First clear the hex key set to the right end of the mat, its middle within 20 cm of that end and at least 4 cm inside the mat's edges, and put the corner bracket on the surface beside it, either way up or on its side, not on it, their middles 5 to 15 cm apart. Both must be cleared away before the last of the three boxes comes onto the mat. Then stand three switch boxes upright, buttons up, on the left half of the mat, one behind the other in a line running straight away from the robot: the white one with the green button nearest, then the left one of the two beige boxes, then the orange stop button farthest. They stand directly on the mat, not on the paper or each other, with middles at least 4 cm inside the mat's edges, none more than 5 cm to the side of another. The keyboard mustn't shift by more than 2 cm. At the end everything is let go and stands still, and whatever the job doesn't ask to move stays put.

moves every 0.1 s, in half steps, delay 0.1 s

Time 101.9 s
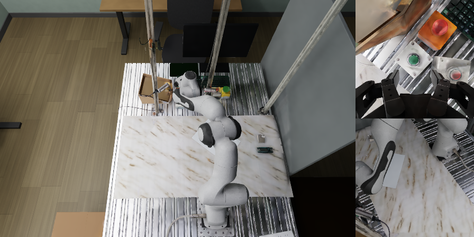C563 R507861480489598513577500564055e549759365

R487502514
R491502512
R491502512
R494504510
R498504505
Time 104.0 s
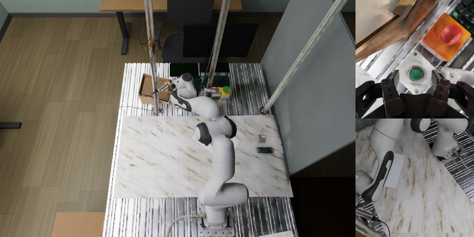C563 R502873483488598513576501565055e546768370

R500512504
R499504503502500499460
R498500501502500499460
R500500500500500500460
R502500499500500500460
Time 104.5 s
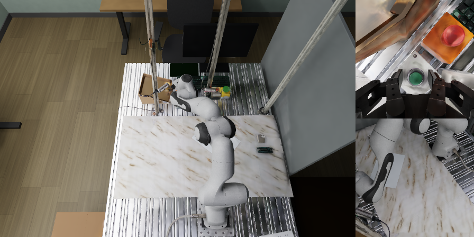C563 R502875484489598514576500565034e546770371

R501502497500500500466
R501502497500500500470
R501502497500500500470
R501502497500500500470
hold
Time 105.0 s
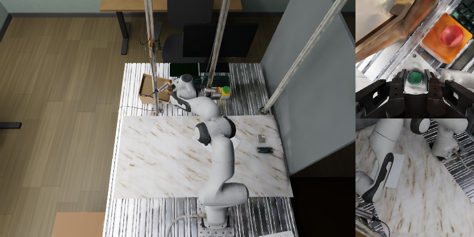C563 R502874484489598514576500565031e546769371

R501482486
R499464473497500499490
R497454452
R493458440
R494482430
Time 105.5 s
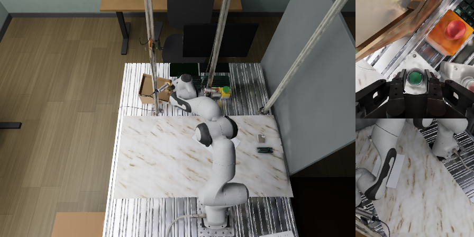C563 R502869477489599512576500565031e547762367

R493494431
R493496431
R492492430
R493492431
R493494431501498502490
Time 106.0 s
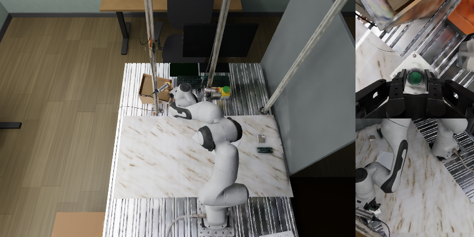C563 R500868458489599512576500565031e548749357

R491494432
R493492431
R493492431
R493492431
R491494432
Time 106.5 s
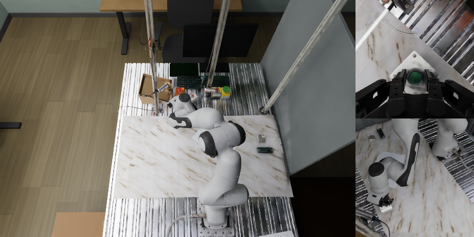C563 R498868438489599512575501566031e548739346

R492492434502498499490
R491494432
R491494432
R491494432
R491492432
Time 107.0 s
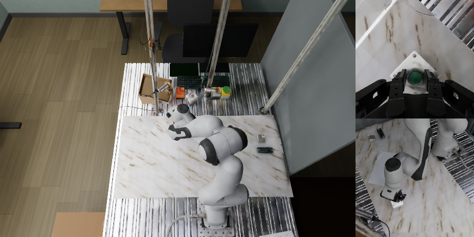C563 R496868419489599512575500566031e547733336

R489492433
R489494433501498502490
R489494433
R492494434
R492492434
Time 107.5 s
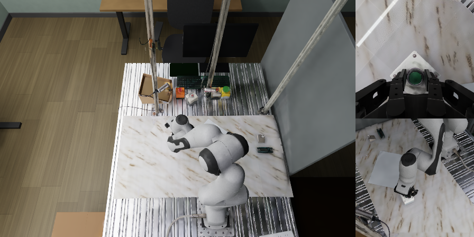C563 R494868403489599511574501567031e545728327

R491494437
R493494461
R494502472
R495508478
R493510470
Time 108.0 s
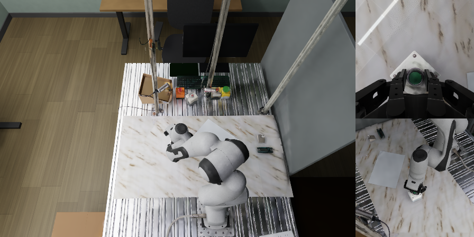C563 R493868390489599512574500567031e544726318

R492506477
R495506491
R496510500
R496514502
R495514503
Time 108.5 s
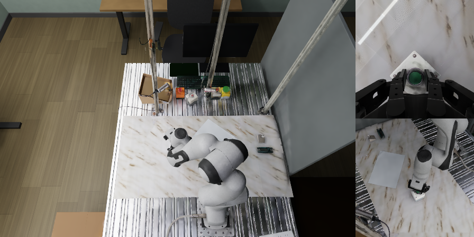C563 R492872385489599512574500567031e544726319

R495510503
R495510503
R496506505
R496502505503498501525
R496500502500498500525
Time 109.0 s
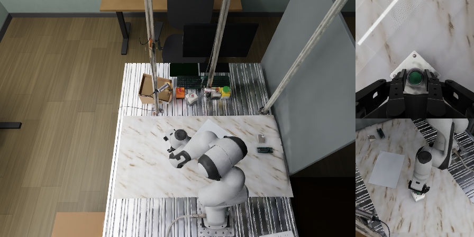C563 R492874385489599512574500567031e544727322

R496500502500500500525
R497500504500500500518
R496498505500500500509
hold
hold
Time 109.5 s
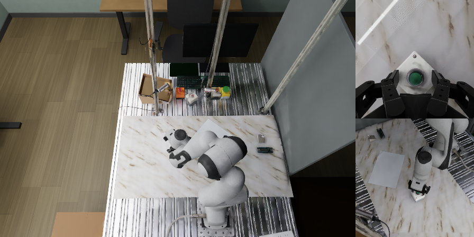C563 R492874385489599512574500567055e543727322

hold
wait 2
R500478500
R500456500
R507436510503502501500
R511436517
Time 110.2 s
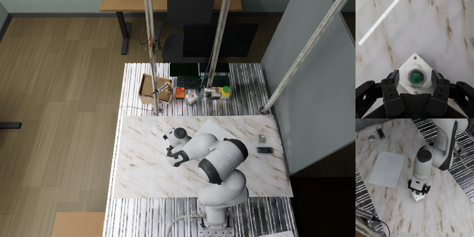C563 R491869386488599513574500567055e544726318

R521462539501508502500
R526482557502514504500
R529498566505516504500
R525500564505514502500
R522498563505514502500
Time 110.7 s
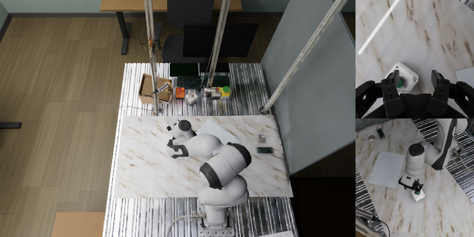C563 R496861398487598517581501559055e545724314

R524496566505516502500
R526498565506514503500
R523498565505514502500
R525498564505516502500
R526498565505514502500
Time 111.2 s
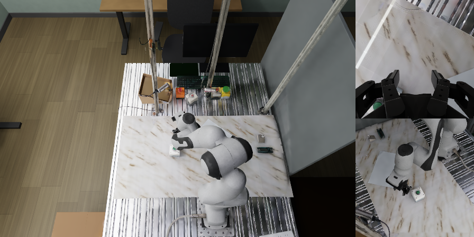C563 R503860415488597523589500546055e548727323

R525498564505514502500
R523498565505514502500
R524496566505514502500
R524498566505516502500
R526498565505516502500
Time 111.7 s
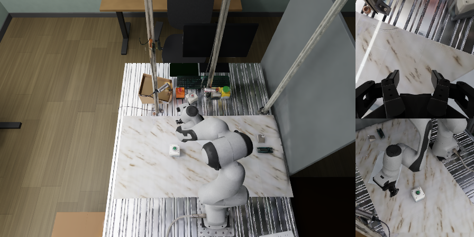C563 R509859431489595529594500533055e550730332

R523498565507514501500
R523496565507514501500
R523496565507516501500
R523498565504514500500
R523498565504514500500
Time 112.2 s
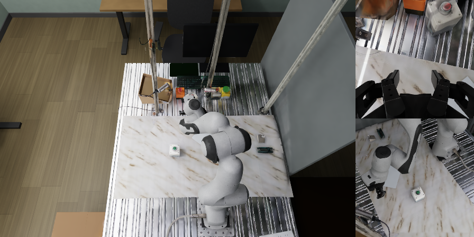C563 R516859448493593535598500520055e550734340

R523498567504512500500
R520498567506512499500
R518500567504512500500
R518500567504510500500
R518500567504508498500
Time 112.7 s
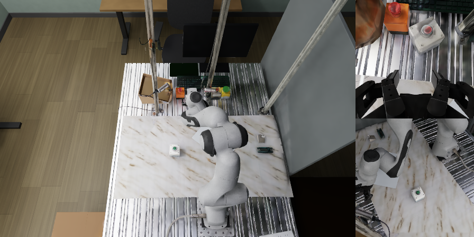C563 R521859465496592540600500508055e549740349

R516502564502508499500
R508502541
R507500535502502499500
R508498532502502499500
R509500538
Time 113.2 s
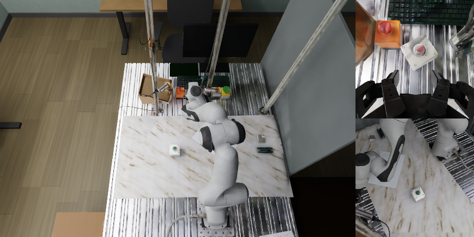C563 R524859478499591542600500503055e549747356

R507502530500502500500
R504500516
R505498513503502501500
R503498514
R505500518
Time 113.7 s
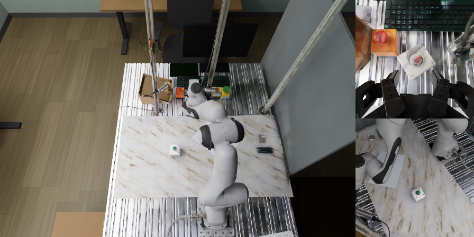C563 R525859483499591542600500501055e549750358

R504500516
R504500516
R504500516
R503500510
R502498504
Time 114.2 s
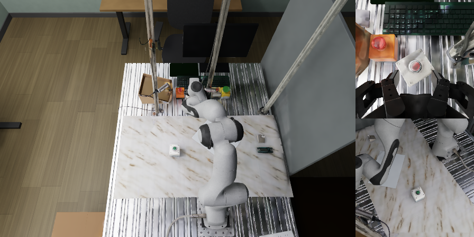C563 R526860487500590543600500501055e549752360

hold
hold
hold
hold
hold
hold
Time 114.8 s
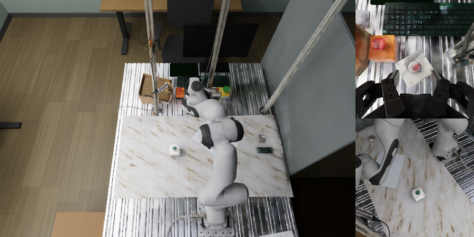C563 R526859487500590543600500501055e549753361

hold
R499514507500502500500
R500528516
R500536521
R500532521499502498500
R500520516
R499514514
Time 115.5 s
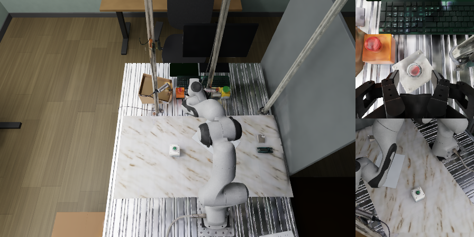C563 R526866489500591542600500500055e549757364

R499512510
R501514506
R500512509
R499514512
R499516512
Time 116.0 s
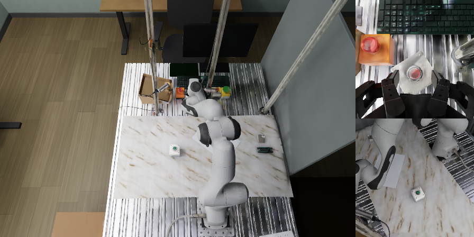C563 R526869491500591541600500500055e548760366

R499510507
R500504504502500499460
R500500504502500499460
R500500504502500499460
R500500504502500499460
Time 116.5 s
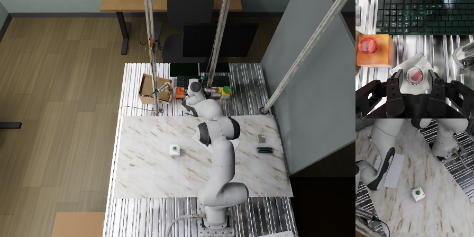C563 R526870492500591541600500500034e548761367

R499502503502500499466
R501502502500500500472
R501502502500500500472
R501502502500500500472
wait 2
R499484489
R498466479
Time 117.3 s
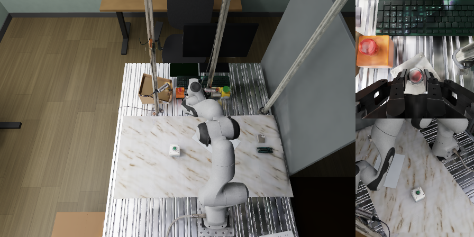C563 R526870492500591542600500500028e548759366

R490456456500492500490
R483456443500484500490
R477480435501478502490
R476492438501478502490
R472496436501476502490
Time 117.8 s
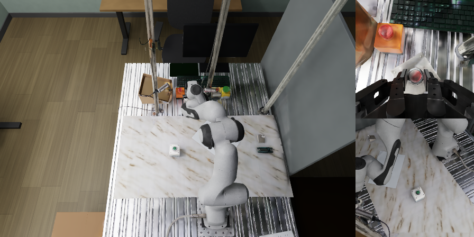C563 R521864479495591542599500514028e551750359

R472492436500476500490
R475490436500476500490
R475494436500476500490
R473494437501476502490
R475494436501476502490
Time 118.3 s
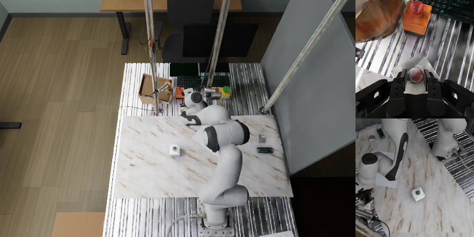C563 R514864465486591539594500534028e554744354

R475492436501476502490
R475492436500476500490
R474492435500476500490
R475492436500476500490
R475494436501476502490
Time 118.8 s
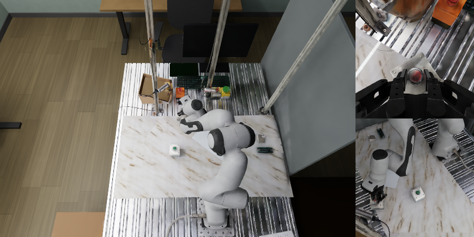C563 R506863447477591535583500556028e559739347

R476496438501478502490
R475494436500478500490
R475494436500476500490
R475494436500476500490
R479496436500476500490
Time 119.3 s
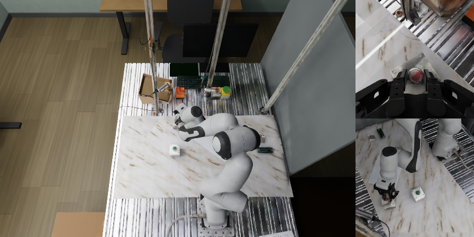C563 R498863431469591528569501573028e563736343

R478496437502476499490
R478494442502478499490
R488498461502488499490
R494506472500490500490
R493514474502488499490
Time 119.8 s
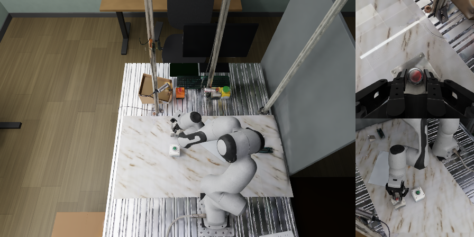C563 R494863419465591524556500583028e567735340

R488516470500490500490
R490512478500492500490
R496504488
R500508496
R501512497
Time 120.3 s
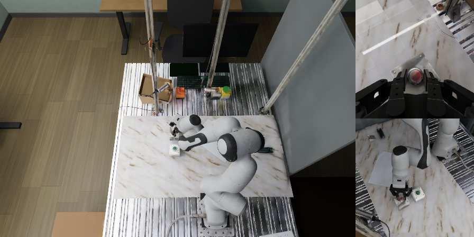C563 R492866415464591521551500586028e567736341

R501518497
R498516496
R499514498
R499510498
R500506500500498500527
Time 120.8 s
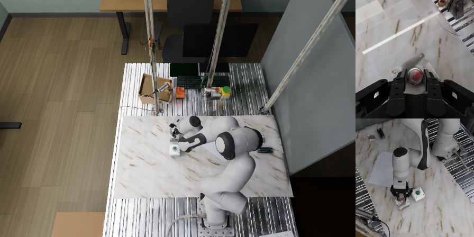C563 R491870414464591521551500586028e566737343

R500502500500498500527
R502502499500500500527
R501500497502500499520
R501500497502500499512
hold
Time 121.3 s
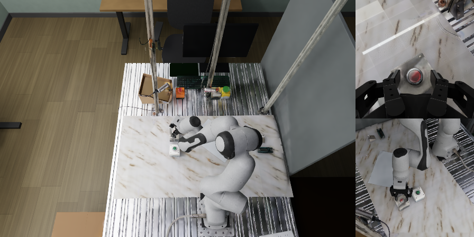C563 R491870415463590521551500586054e566737344

hold
hold
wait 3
R500476500
R500454500
R508438511
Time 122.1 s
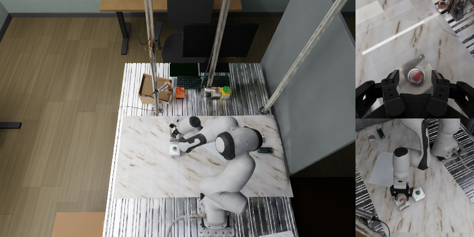C563 R491865415463590522551499586055e566736342

R510442522498502501500
R514466547499506503500
R518488563499508503500
R516504568499508503500
R517504570499506503500
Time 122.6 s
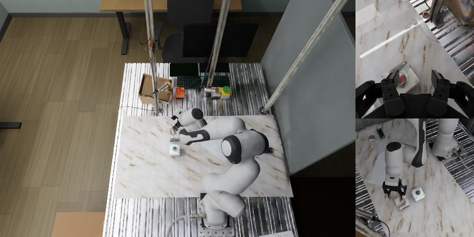C563 R495858425464590524556500583055e571735339

R517504570501506502500
R517506570501508502500
R517506570501508502500
R517506570501508502500
R519506569501508502500
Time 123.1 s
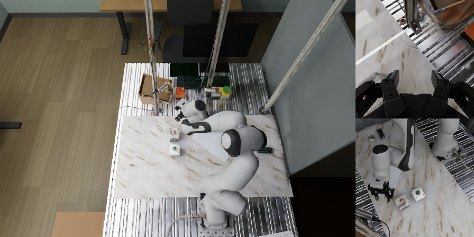C563 R501859445465589528562500578055e573742348

R519506569501508502500
R517504570501508502500
R518506572501508502500
R517508570501508502500
R517508570501508502500
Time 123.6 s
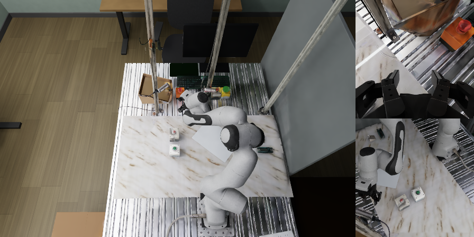C563 R506860462466588532568500573055e573749355

R516504571501508502500
R512506573501508502500
R508508573500506500500
R506508574500506500500
R502506576500506500500
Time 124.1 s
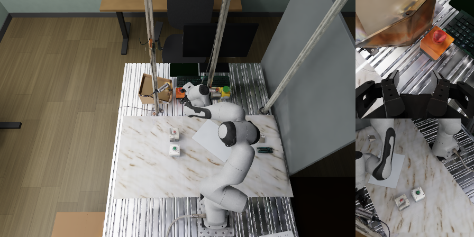C563 R509861478467587536573500568055e572757362

R499506571501506502500
R497508545
R495506537
R497504536
R498504542500502500500
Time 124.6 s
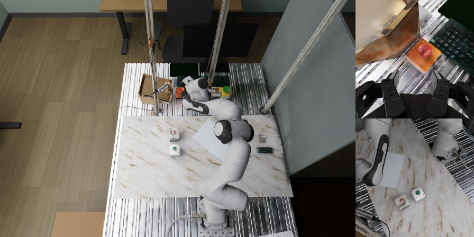C563 R509861492467587537575500566055e569766369

R497508533
R498506517
R499504514
R500504516
R499504519
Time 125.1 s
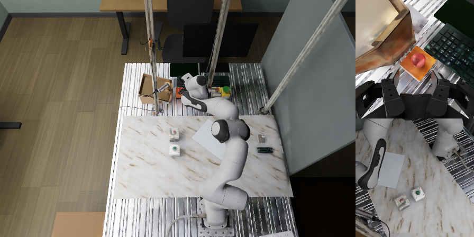C563 R508862498468587538576500565055e566771372

R498504517500502500500
R499504514
R499506514
R499506512
R502504508
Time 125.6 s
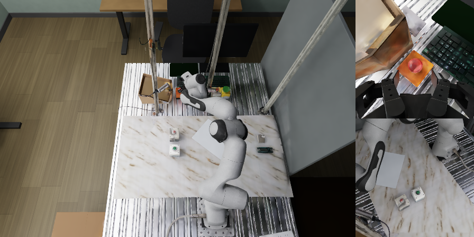C563 R507862501468587538577499564055e565774373

R502502504
hold
R501504502
R503504501
R503504501
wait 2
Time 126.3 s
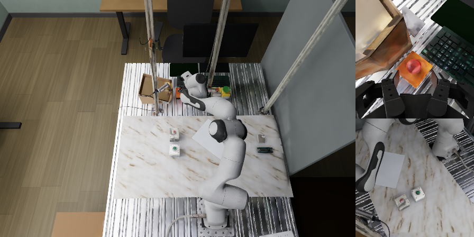C563 R507862502468587538577500564055e564775374

hold
R491514505
R484528509
R483534514
R488528516501500502500
R493518513
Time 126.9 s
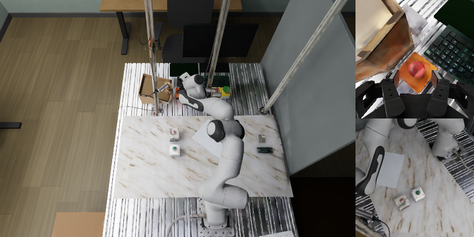C563 R504868503468587538576500565055e562780375

R496516509
R494510506
R496508505
R497510506
R497514506
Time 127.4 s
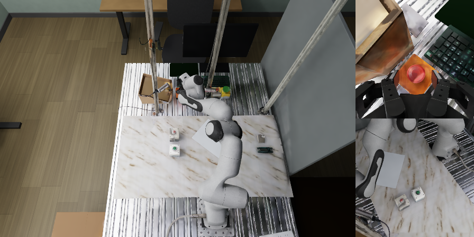C563 R503871505467587538576501565055e560784377

R495514507
R496508505
R499502503499502498460
R501500502499502498460
R501500502500500500460
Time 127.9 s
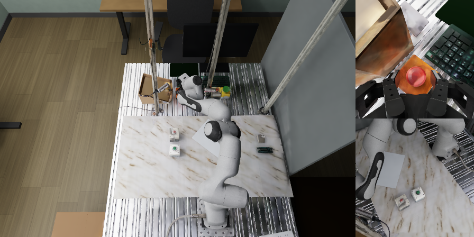C563 R502873506467587538577501564048e559787377

R500500500502500499460
R500500500500500500466
R500500500500500500469
R500500500500500500469
R501482488500500500469
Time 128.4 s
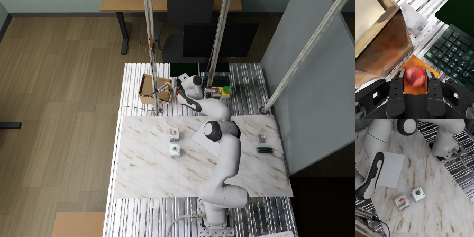C563 R502873506467587538577501564031e560784377

R499464478
R497454456501500497490
R494460442
R491484432
R493496431503502501490
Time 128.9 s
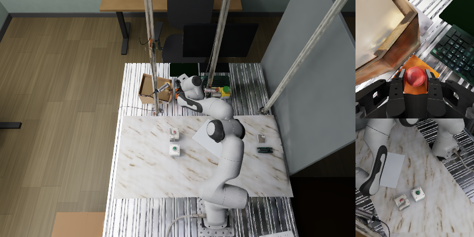C563 R500866495468587537576500565031e562773373

R494500433
R490496431500502500490
R489494433
R492494434
R492496434502502499490
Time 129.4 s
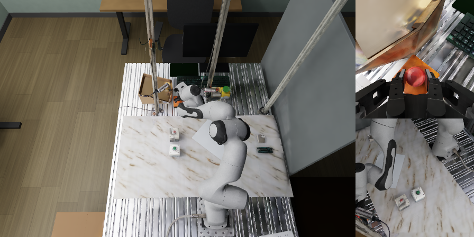C563 R498866480468587538577500564031e563761367

R491496432
R489494433
R489496433503502501490
R492496434
R492496434
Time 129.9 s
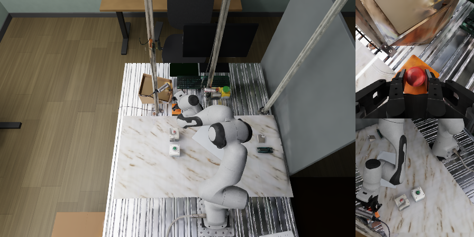C563 R495866461469587539578500563031e560750359

R490494435500502500490
R490494439
R493496461
R496504472
R498512476
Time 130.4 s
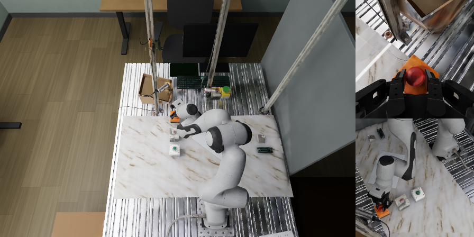C563 R492866448469587539579500562031e556744353

R496514471502502499490
R496508475
R498498492
R501504497
R503510501
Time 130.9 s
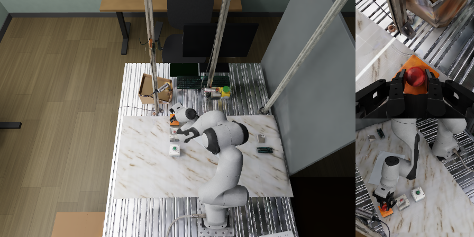C563 R492869443470587539579500561031e552743352

R497514499
R496514500
R498510501
R498508501
R498504501500500500524
